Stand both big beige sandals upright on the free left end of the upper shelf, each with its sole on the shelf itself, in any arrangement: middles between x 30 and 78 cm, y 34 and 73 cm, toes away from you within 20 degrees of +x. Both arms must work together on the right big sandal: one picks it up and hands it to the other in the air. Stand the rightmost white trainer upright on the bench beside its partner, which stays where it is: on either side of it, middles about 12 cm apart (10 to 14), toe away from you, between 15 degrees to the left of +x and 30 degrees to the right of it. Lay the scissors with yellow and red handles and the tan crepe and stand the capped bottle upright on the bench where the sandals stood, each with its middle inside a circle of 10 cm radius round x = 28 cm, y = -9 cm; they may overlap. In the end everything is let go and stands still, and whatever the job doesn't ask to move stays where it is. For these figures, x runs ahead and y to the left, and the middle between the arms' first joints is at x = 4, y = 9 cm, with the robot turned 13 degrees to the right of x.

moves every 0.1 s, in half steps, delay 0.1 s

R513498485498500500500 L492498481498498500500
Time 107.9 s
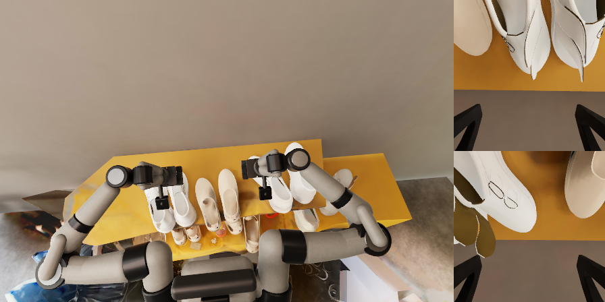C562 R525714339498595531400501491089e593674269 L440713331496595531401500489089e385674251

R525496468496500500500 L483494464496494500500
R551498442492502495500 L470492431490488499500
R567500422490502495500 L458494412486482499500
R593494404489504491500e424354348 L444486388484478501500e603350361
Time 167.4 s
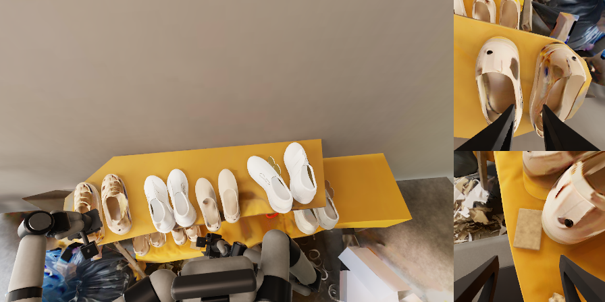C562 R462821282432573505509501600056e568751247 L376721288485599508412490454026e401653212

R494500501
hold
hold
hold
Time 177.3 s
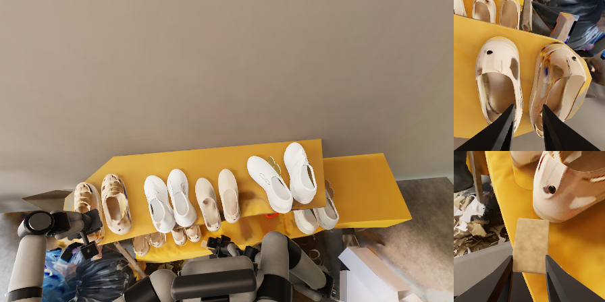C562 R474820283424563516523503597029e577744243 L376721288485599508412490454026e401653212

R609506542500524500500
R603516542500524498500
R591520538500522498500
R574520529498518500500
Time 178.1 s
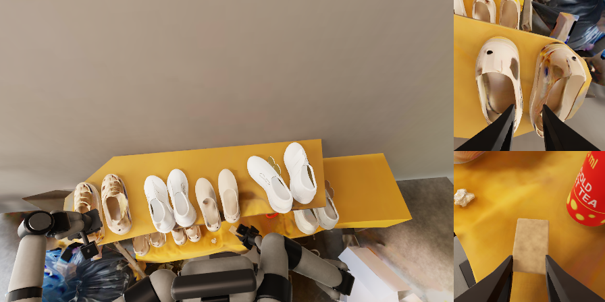C562 R507826298433565536549502587029e588732245 L376721288485599508412490454026e401653212

R500520502
R494510499
R496502500
R496498500
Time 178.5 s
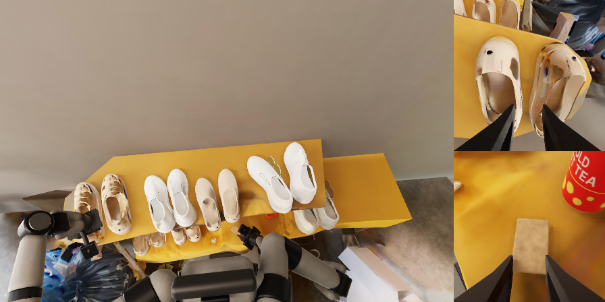C562 R508830299434565537551502586029e587735244 L376721288485599508412490454026e401653212

R496496502
R496498502
R496498500
hold
hold
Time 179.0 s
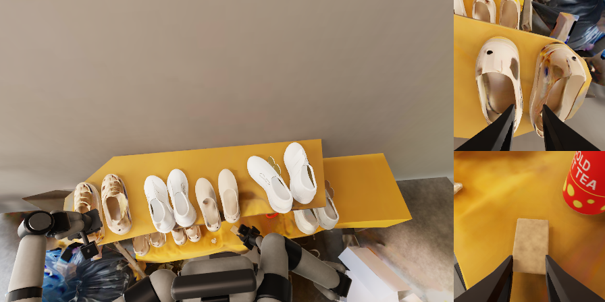C562 R508829299433564538550502586029e587735244 L376721288485599508412490454026e401653212

hold
hold
R500500500500500502523
R500500500500500502523
R502502500498500500515
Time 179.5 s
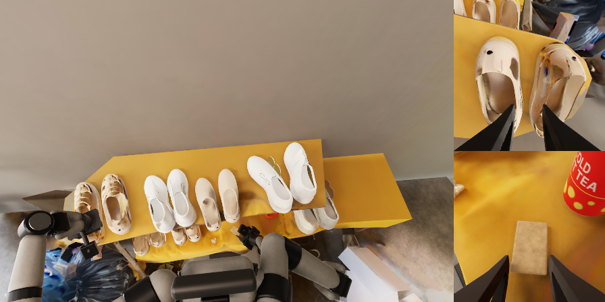C562 R508829299433564538550502587049e587735244 L376721288485599508412490454026e401653212

hold
hold
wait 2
R506482497
R513462493
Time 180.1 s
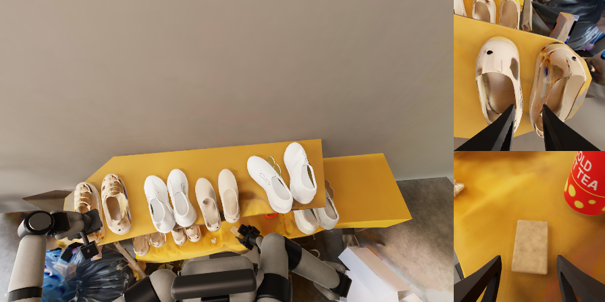C562 R508829298433564537550502587051e587734244 L376721288485599508412490454026e401653212

R525464508502510498500
R532478521502520498500
R546490548504536498500
R560494568504548498500
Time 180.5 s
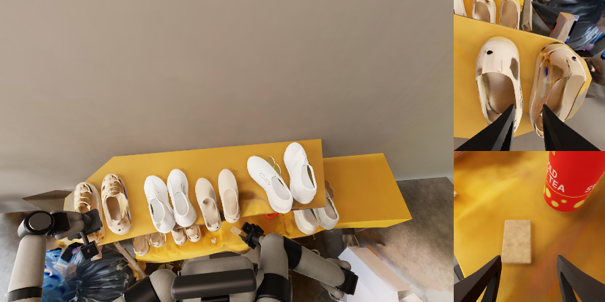C562 R513824301438565544559502581051e590729246 L376721288485599508412490454026e401653212

R572494587506560499500
R576494591506566499500
R584496592504570500500e477544470
R584496590504570502500e442584412
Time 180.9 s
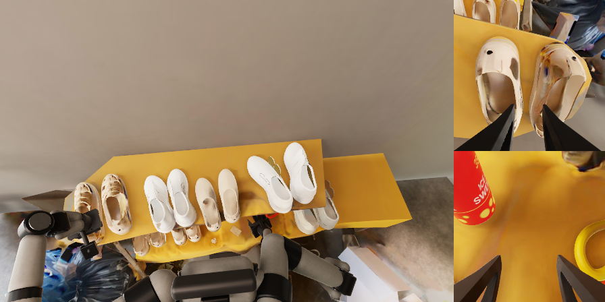C562 R531822323468563571590498543051e585736242 L376721288485599508412490454026e401653212

R583500580502570504500
R569508561499570510500
R565510560499564508500e351602458
R572502569502560504500e348588498
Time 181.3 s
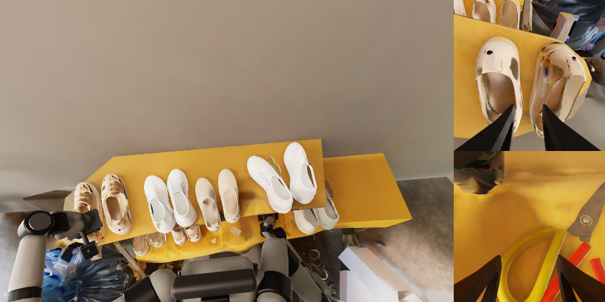C562 R546822337498562579600499503051e570751231 L376721288485599508412490454026e401653212

R553502561501548506500
R541500554504538504500
R535502537500528500500e420526537
R524504524500520500500e435518528
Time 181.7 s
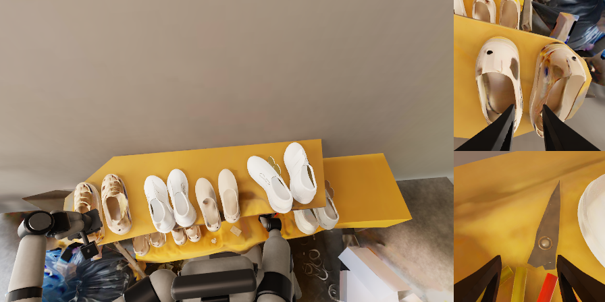C562 R558823349524562575595501469051e547763234 L376721288485599508412490454026e401653212

R505502512500508502500
R504500504
R504498502
R504498502
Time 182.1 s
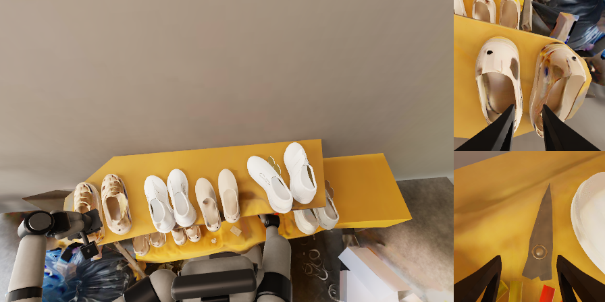C562 R558824350525562574594502466051e540765237 L376721288485599508412490454026e401653212

R504498502
hold
hold
hold
hold
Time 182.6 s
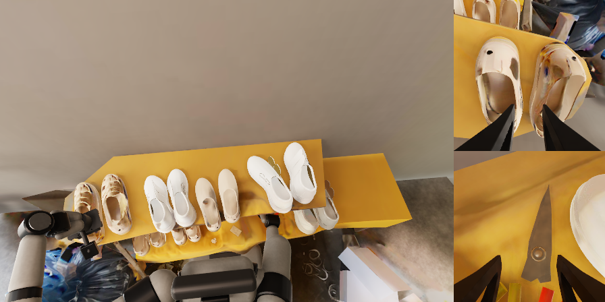C562 R558824351526562574594502466051e540765237 L376721288485599508412490454026e401653212

hold
R504502502
R508504505
R509504507498502500500e469506509
R509504507e459506512
R501504506
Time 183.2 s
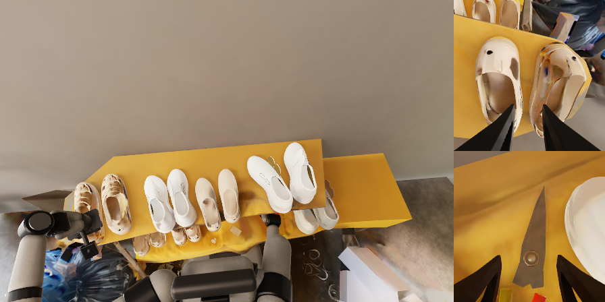C562 R561824352527562573594500466051e538765238 L376721288485599508412490454026e401653212

R503506506
R508506505498502500500e471502513
R509504507e460504516
R501504508500504504500
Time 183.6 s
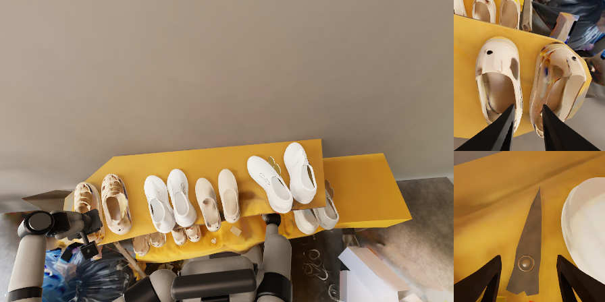C562 R563825353528563573594499465051e533766241 L376721288485599508412490454026e401653212

R501504508
R504508502
R500512500e469500511
R498510500e461500510
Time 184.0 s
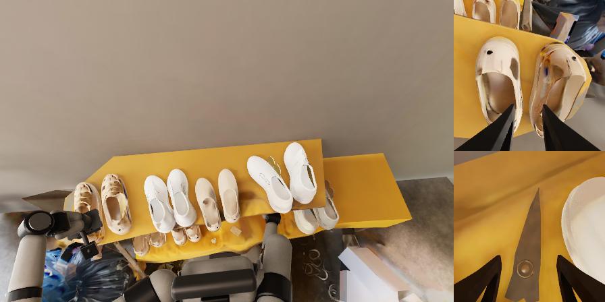C562 R564827354527564572594500465051e530766243 L376721288485599508412490454026e401653212

R494510501
R494512499
R496512500
R498506504
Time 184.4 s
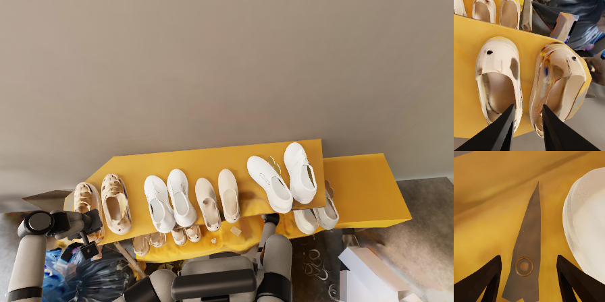C562 R564829353528564572593501464051e526766244 L376721288485599508412490454026e401653212

R498504504
R498504502
R500504502
R498506500
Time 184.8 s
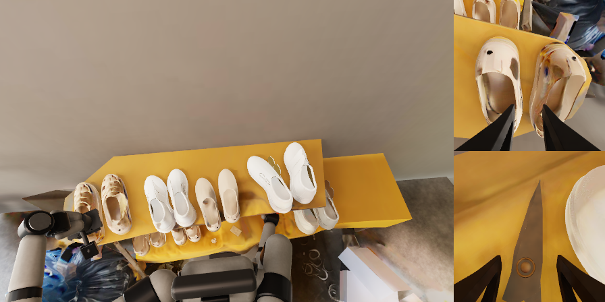C562 R563830354527563572593501464051e526766245 L376721288485599508412490454026e401653212

R498510498
R498512496
R500500500
R500500500
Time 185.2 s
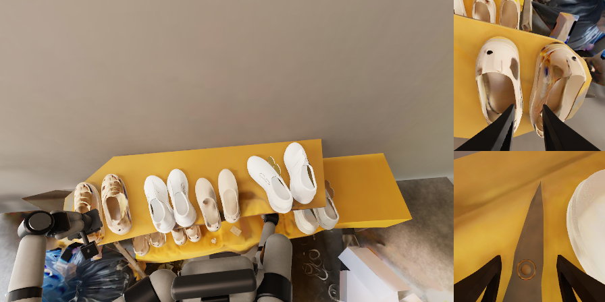C562 R563830355528563573593501464051e527766245 L376721288485599508412490454026e401653212

hold
hold
R500500498502500500460
R500500498502500500460
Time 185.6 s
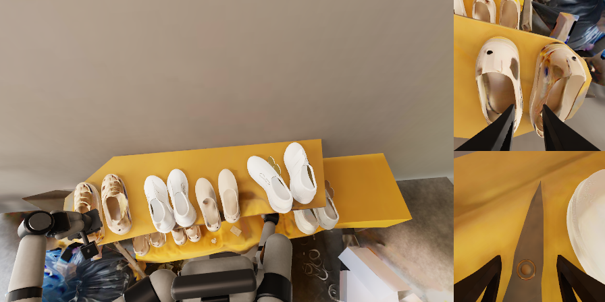C562 R563830355527563573593501464044e527766245 L376721288485599508412490454026e401653212

R500500498500500500463
R498502498500500500472
R500500498500500500472
R500502496500500500472
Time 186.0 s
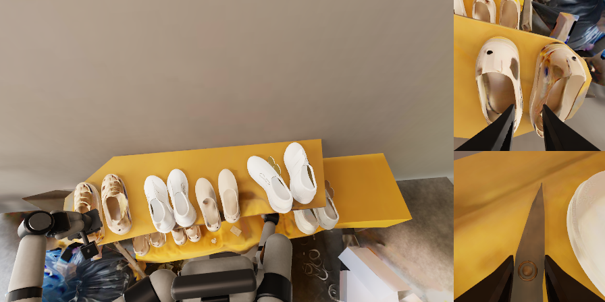C562 R564830355527563573593501464028e527766245 L376721288485599508412490454026e401653212

R498502498
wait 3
R498488500500492500490
R494474499500482500490
R490480497498472500490
R485482507500466498490
R472484493502470500490
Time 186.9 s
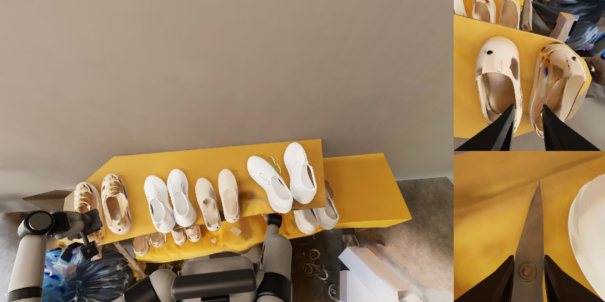C562 R562829353515565575598500480027e531766239 L376721288485599508412490454026e401653212

R464484479502474500490
R440492450502476500490
R424498429500476500490
R413498420500474500490
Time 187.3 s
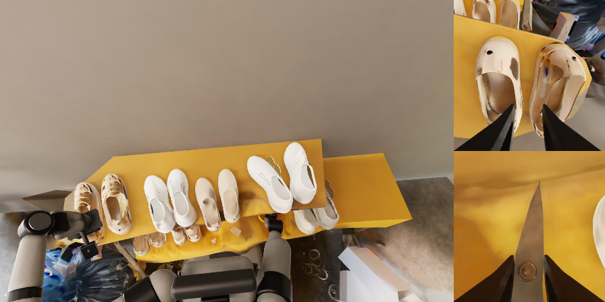C562 R551827344502564577600501497027e536764228 L376721288485599508412490454026e401653212

R411496420502472500490
R416494430502472500490
R419494438502474500490
R432494456502480498490
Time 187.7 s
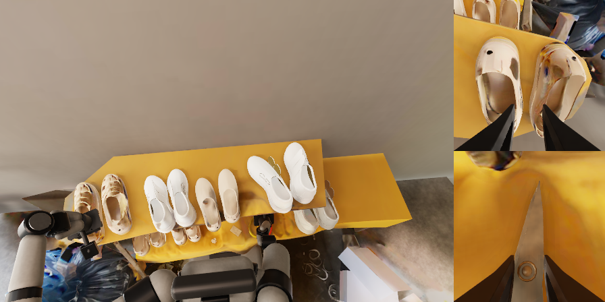C562 R536828329489564576599502513027e537760214 L376721288485599508412490454026e401653212

R438490470502482500490
R455494484504486500490e543488496
R465498491504488498490e550492505
R482508498502492498490
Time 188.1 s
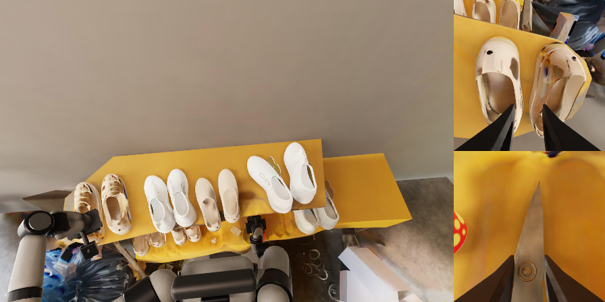C562 R524828322480564574597501525027e541757209 L376721288485599508412490454026e401653212

R495512508
R501504512
R501500510e515502511
R499498508e515500509
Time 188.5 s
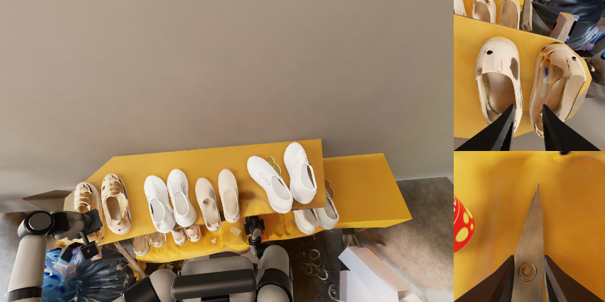C562 R522829321478563574596501527027e545757211 L376721288485599508412490454026e401653212

R501498506
R502498504
R501498506
R501498506
R502498504
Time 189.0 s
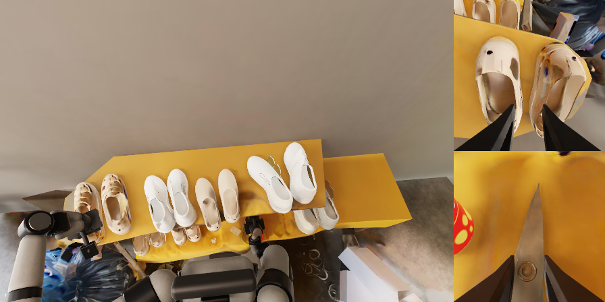C562 R522829322478563574596501527027e546757211 L376721288485599508412490454026e401653212

hold
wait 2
R500498500500500500524
R500498500500500500524
R500500500500500500521
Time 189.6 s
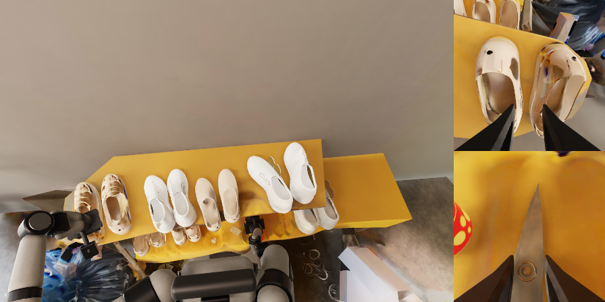C562 R523829322479563574596501527037e546757212 L376721288485599508412490454026e401653212

R498500500500500500505
hold
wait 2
R501480494
R503462486
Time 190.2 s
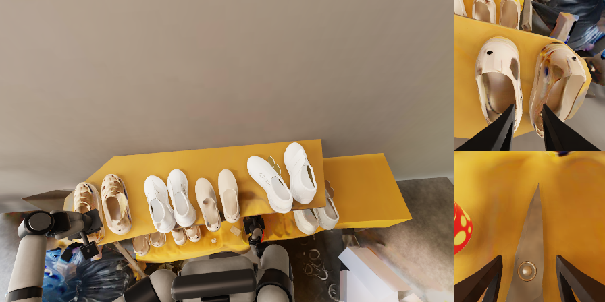C562 R522829322479563574596501527049e547756211 L376721288485599508412490454026e401653212

R510458479502488502500
R517470469502476502500e583462488
R524468456504460502500e665424521
R529462444508452503500
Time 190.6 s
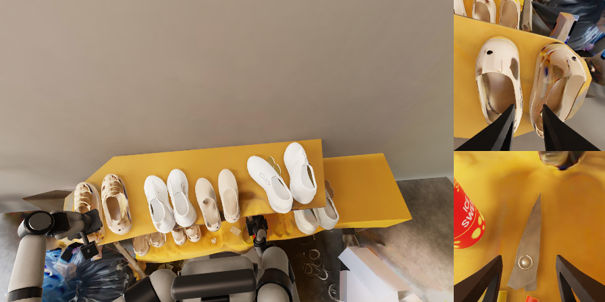C562 R525821318469561573593503537049e558750210 L376721288485599508412490454026e401653212

R533464445508454501500e737330680
R530468438504456502500e690318732
R535474447502464498500e629342719
R536478457500472496500e575372686
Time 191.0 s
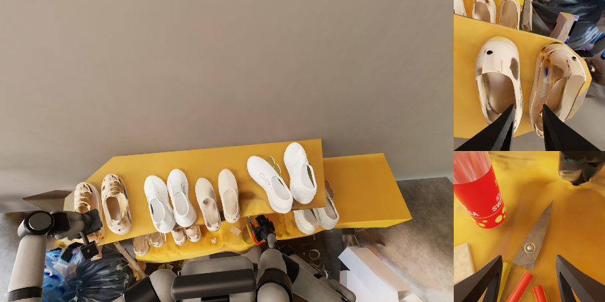C562 R528813309450555568582503558049e590728231 L376721288485599508412490454026e401653212

R530486479501482494500e535420620
R523490510503492494500
R503494514
hold
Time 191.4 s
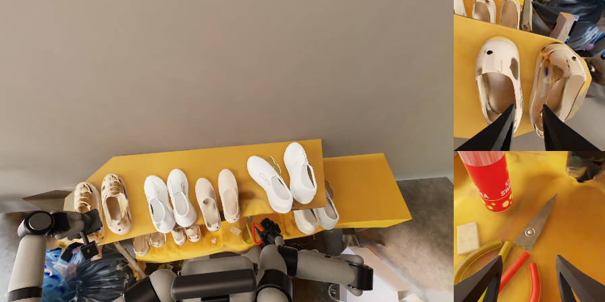C562 R533812307447556564577500564049e597716249 L376721288485599508412490454026e401653212

hold
hold
hold
hold
hold
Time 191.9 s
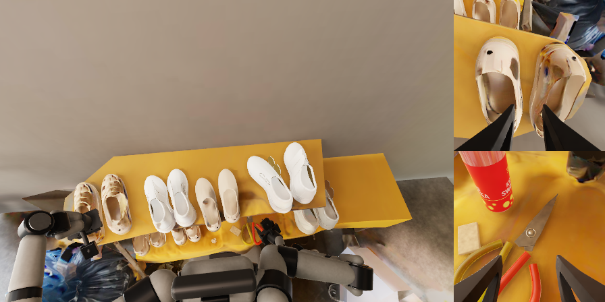C562 R532812307447556563577501564049e597716249 L376721288485599508412490454026e401653212

hold
hold
hold
hold
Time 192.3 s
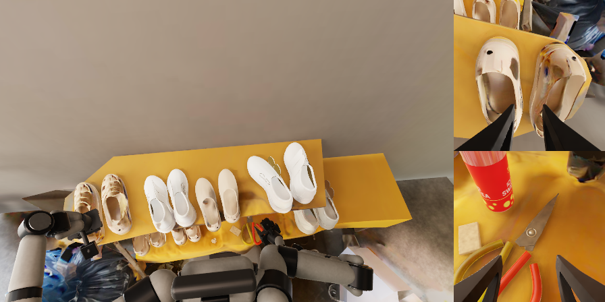C562 R532812306447556563577501564049e597716249 L376721288485599508412490454026e401653212

hold
hold
hold
hold
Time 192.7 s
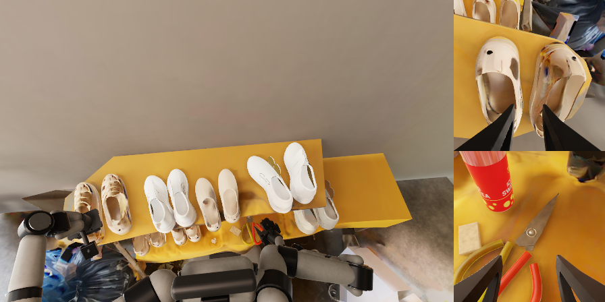C562 R532812306447556563577501564049e597716249 L376721288485599508412490454026e401653212

hold
hold
hold
hold
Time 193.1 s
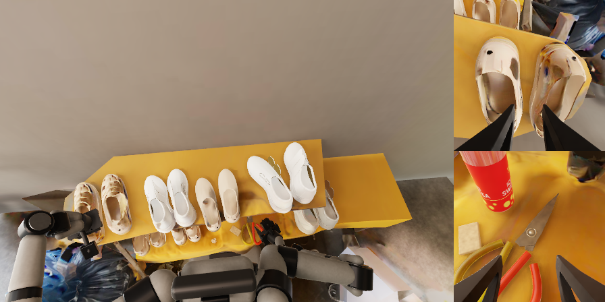C562 R532812306447556563577501564049e597716249 L376721288485599508412490454026e401653212

done
